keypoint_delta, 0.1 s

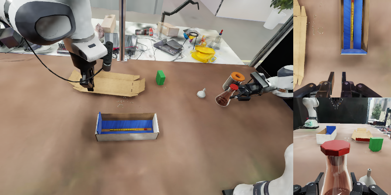R 589 597 586, -95 27 -15, -16 -2 99, 52. L -166 438 402, 0 100 0, 9 0 -100, 18. Camera 717, 10 76 64, 99 -13 0

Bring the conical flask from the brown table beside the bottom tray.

R464474492493495533505498455 L500500500500500495499500504
